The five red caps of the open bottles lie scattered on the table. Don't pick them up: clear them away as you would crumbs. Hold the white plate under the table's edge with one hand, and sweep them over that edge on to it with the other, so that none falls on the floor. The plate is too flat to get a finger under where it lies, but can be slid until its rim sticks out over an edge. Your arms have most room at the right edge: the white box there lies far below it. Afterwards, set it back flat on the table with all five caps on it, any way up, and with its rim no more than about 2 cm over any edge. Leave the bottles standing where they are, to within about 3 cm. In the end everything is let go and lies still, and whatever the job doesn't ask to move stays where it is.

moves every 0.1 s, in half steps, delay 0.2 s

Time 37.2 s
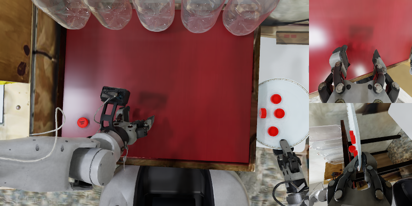C586 R579767225479525594505597475006e565679150 L474742241535585539594468487061e397630221

L356506490501504516500
L380504492501502514500
L400504493501502512500
L438518497500502508500
L464532498
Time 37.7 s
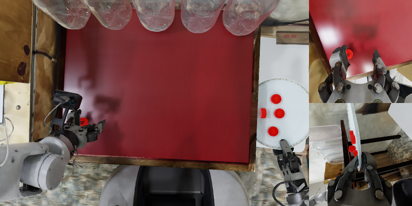C586 R579767225479525594505597475006e565679150 L442743239525589539596480482061e385619213

L496526498500500498500
L510516497498500494500
L520506499499502490500
L518500501499502490500
L510500499
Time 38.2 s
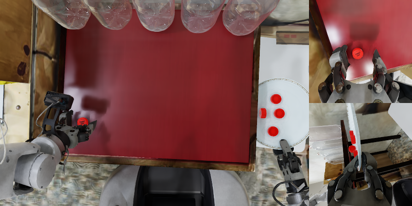C586 R579767225479525594505597475006e565679150 L437748239526589538596480482061e384620213

hold
hold
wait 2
L510498499498500498500
L518498495498500494500
L540496496499500488500
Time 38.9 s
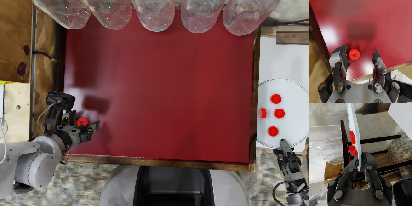C586 R579767225479525594505597475006e565679150 L439748238529588538595476481061e385621213

L554496495497502486500
L562494499497502484500
L562496499497500484500
L562498499497500488500
L564496499499500490500
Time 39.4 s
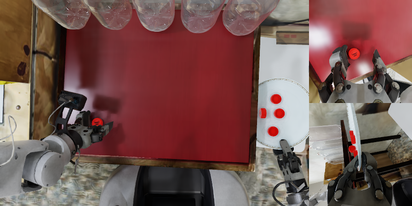C586 R579767225479525594505597475006e565679150 L451747238539585535592465481061e387623215

L564496501498502492500
L564498497498502492500
L566498499498500492500
L564498499496500492500
L564496499498500492500
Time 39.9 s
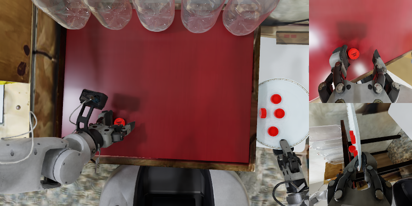C586 R579767225479525594505597475006e565679150 L467746238547582534588457481061e392628218

L564498499498500492500
L566498497499500490500
L564498499499502490500
L564498499498502494500
L564500499498500496500
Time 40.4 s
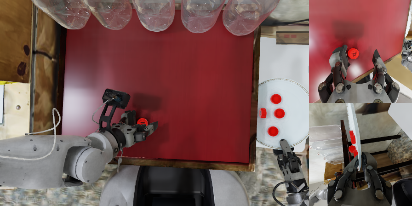C586 R579767225479525594505597475006e565679150 L483745238553578532585450482061e399633222

L568498500
L566498499498500496500
L566496499498500494500
L564500499498500494500
L564500499
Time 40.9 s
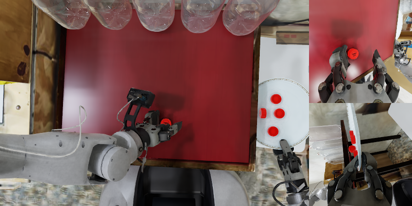C586 R579767225479525594505597475006e565679150 L499745238556576531583446482061e408639225

L566500499
L566498499500500494500
L566496499498500492500
L562500499
L566500499
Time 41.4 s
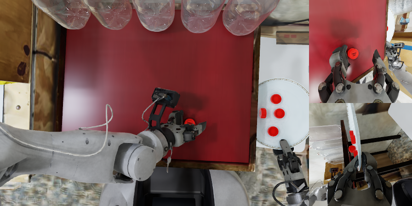C586 R579767225479525594505597475006e565679150 L516744238560574531580443483061e419644226

L566500497
L566500497
L566500497
L566500497
L566498499500502496500
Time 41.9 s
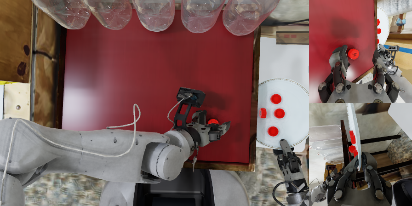C586 R579767225479525594505597475006e565679150 L532744238560574530580442483061e430649226

L566498499498502494500
L564500499
L564500499500500496500
L556500497
L546500498
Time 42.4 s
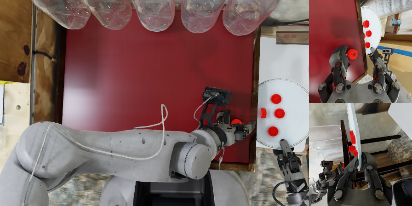C586 R579767225479525594505597475006e565679150 L549744238563572529578439482061e443652224

L540500500
L538500500
L530502500
L528500497
L510492499
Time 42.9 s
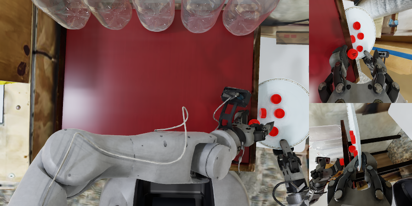C586 R579767225479525594505597475006e565679150 L560744238564571530577439482061e453654222

L496482500
L484468503
L480458505
L486464503
L490476503
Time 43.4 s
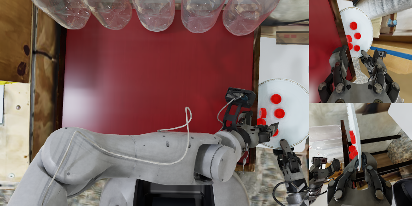C586 R579767225479525594505597475006e565679150 L560739237563572529577439482061e453652223

L494488502
L496496502
hold
hold
hold
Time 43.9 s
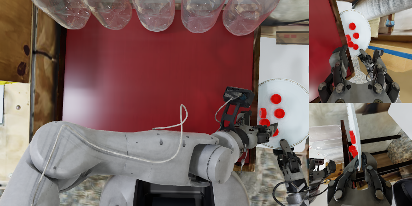C586 R579767225479525594505597475006e565679150 L559735237564571529577439482061e449650225

hold
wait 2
R508500498500504500495 L486498503500498502500
R516502497500508500495 L474496505
R530504494500514500495 L451492511500494504500
R539506490500520500495 L431488516500492506500
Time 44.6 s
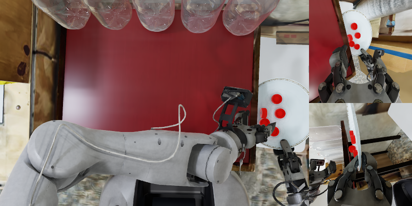C586 R580767225480525595505597475006e565679149 L557735237563572530578439483061e447650226

R538496492500518500495 L415486520500492506500
R530488494500514502495 L407484521500490506500
R518464495502504500495 L403484521500490506500
R510446497502496500495 L405484521500490506500
R504430496500492498495 L405486521500490508500
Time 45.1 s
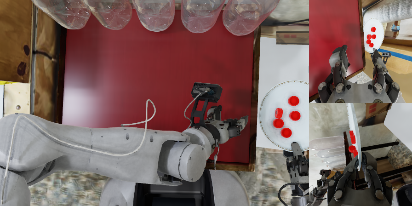C586 R588766224492526596501597474006e563678147 L537732242556575534582444489061e432646228

R504424494500492498495 L403486519500492508500
R498432494502492498495 L403486519500492508500
R496444496502492500495 L401486521502490508500
R480468501500484500495 L403486521502490508500
R466484504500476500495e508500498 L403486519500490508500
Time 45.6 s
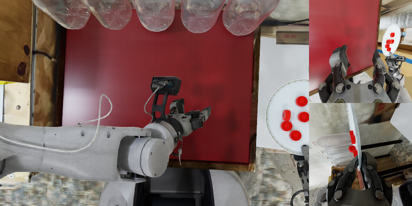C586 R590750223486525596503597475006e558673135 L513728247548579539586449496061e413638227

R452496507500470500495 L407486519500490506500
R449498511502468500495 L409486519500492506500
R443500513502466500495 L421488516500494506500
R441502511500464500495 L435490515500494506500
R443502511500466500495 L458494508
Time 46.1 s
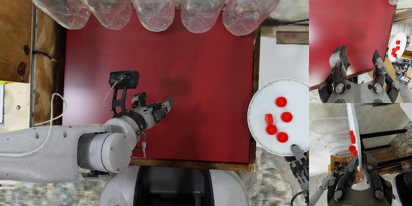C586 R579747224464525590508597476006e560673134 L490725252540581542589455503061e398630223

R445502511500466498495 L470496504500496502500
R449502511500470500495 L486498501
R453502510502472500495 L496500500
R466504508500478500495
R474506507500482500495
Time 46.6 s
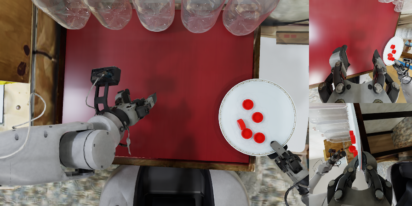C586 R565748225440525576515597480006e566674138 L481724254537582544590457506061e392626220

R486510505500490500495e528502509
R492514504e526500507
R496516500
R498518498
R500510502
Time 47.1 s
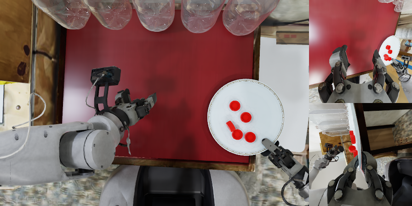C586 R561750226433526570518597481006e571675141 L481724254537582544590457506061e392625220

R500504502
R500504500500500500525
R500504500500500500525
R500502500498500502520
hold
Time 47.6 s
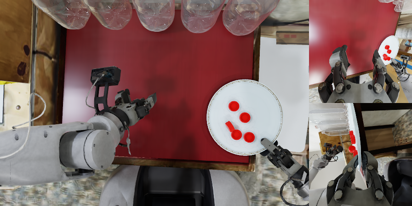C586 R561751227433525570518597482018e572676142 L481724254537582544590457506061e392625220

R498502498
R498504498
R498504498
hold
hold
hold
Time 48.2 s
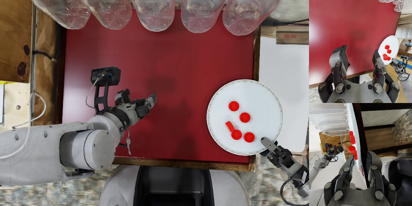C586 R561752227433525570517597482030e572676142 L481724254537582544590457506061e392625220

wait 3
R506498494498498496500
R515496491496494494500
R533492482493488490500
R545490474491482487500
R545490480487480481500e557476481
R539490488485480477500e557474481
R518490505482474467500
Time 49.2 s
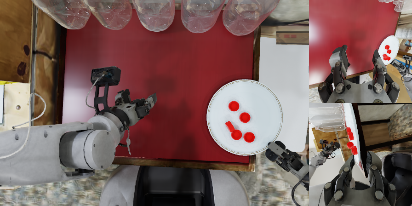C586 R567750223429534561526594477030e577674140 L481724254537582544590457506061e392625220

R509492522478472457500
R500486536480470455500
R500486534480472457500
R500486532482476463500
R500486530486478467500
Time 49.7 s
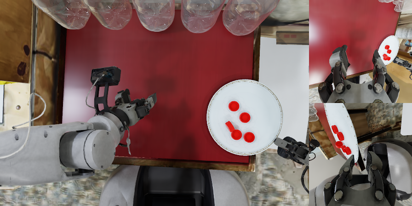C586 R571750226435567535560574469030e588670139 L481724254537582544590457506061e392625220

R487490525493484480500e530496530
R475492523498492492500e521498521
R467498516
R461498518
R455496518
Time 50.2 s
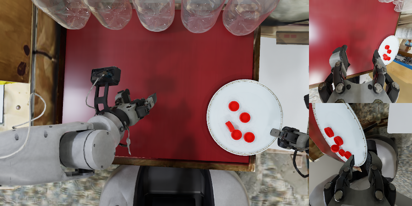C586 R569748231446582520577557471030e594669146 L481724254537582544590457506061e392625220

R455496518
R455496518
R455496518
R455496518
R455496520
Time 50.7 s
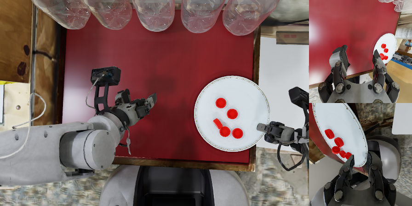C586 R559748235447582519577557471030e591672148 L481724254537582544590457506061e392625220

R463496516
R469496512
R484498507
R492496506
R498498504
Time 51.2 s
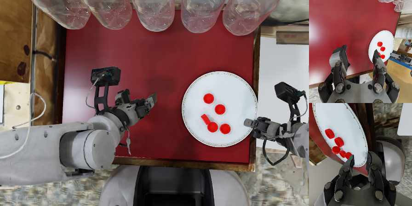C586 R551748238446582519577557471030e588674150 L481724254537582544590457506061e392625220

R498498504
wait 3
R510494497
R522488493
R541470486
R553454481
R555436481
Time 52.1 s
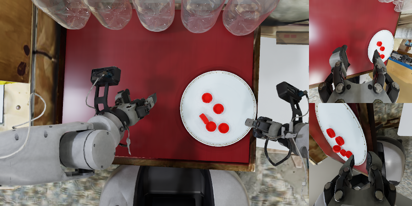C586 R553746237446581520576558472030e590673149 L481724254537582544590457506061e392625220

R553424483
R543430486e553460481
R537444488e555458485
R529464487
R522474491
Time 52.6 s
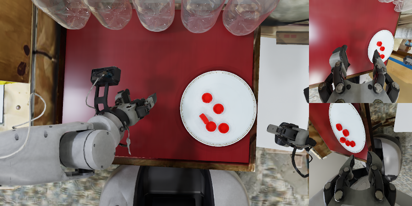C586 R563730234445581520576559471030e598666144 L481724254537582544590457506061e392625220

R510488495
R506496496e516488501
Re514488501
R502502496
hold
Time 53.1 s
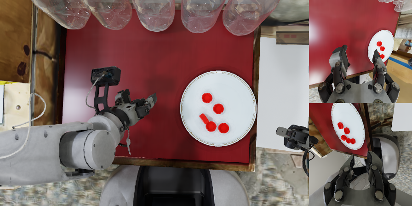C586 R567725233446582520576558472030e603662143 L481724254537582544590457506061e392625220

hold
hold
hold
hold
hold
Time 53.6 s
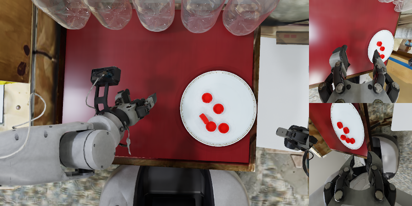C586 R567725233446582520577558472030e604662143 L481724254537582544590457506061e392625220

hold
hold
hold
hold
hold
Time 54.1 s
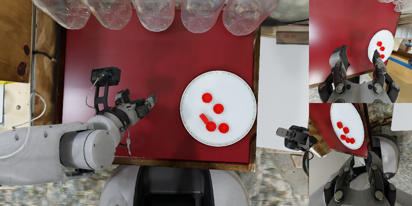C586 R567725232446582520577558472030e604662143 L481724254537582544590457506061e392625220

hold
hold
hold
hold
hold
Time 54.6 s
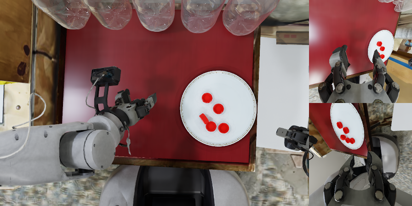C586 R567725232446582520577558472030e604662143 L481724254537582544590457506061e392625220

done
